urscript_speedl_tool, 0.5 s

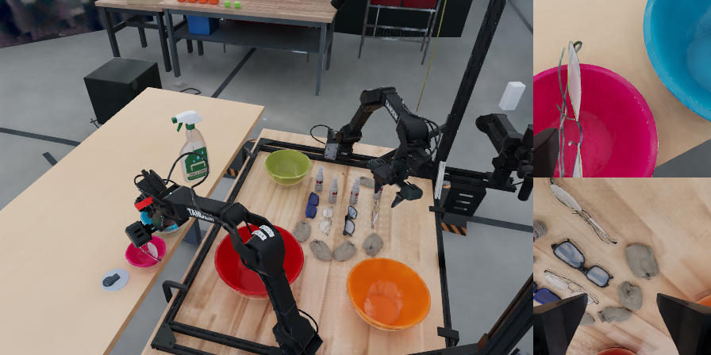R 379 818 891, -22 97 -11, 48 1 -88, 73. L -318 802 748, -45 78 43, 69 1 72, 69. Camera 981, 0 64 77, 100 0 0

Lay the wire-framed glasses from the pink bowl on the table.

speedl(in_tool([0.000, 0.000, 0.000, 0.00, 0.00, 0.00]), a=5) # right
rq_move(20) # right
speedl(in_tool([-0.001, -0.065, -0.012, 0.08, -0.01, -0.10]), a=5) # left
rq_move(35) # left
